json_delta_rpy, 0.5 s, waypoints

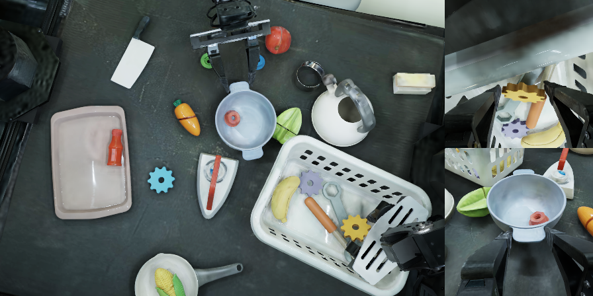R -73 -3 53, 84 40 -36, 43 -90 0, 39. L 151 283 48, 1 -1 -100, 89 -46 1, 51. Camera 171 14 753, -16 -3 -99, -23 97 1

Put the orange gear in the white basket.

{"right": {"position": {"x": 0.0, "y": -0.1, "z": -0.1}, "grip": 0.54}, "left": {"position": {"x": -3.3, "y": 2.8, "z": -2.5}, "rotation": {"roll": 0.2, "pitch": 0.3, "yaw": 0.2}, "grip": 0.78}}
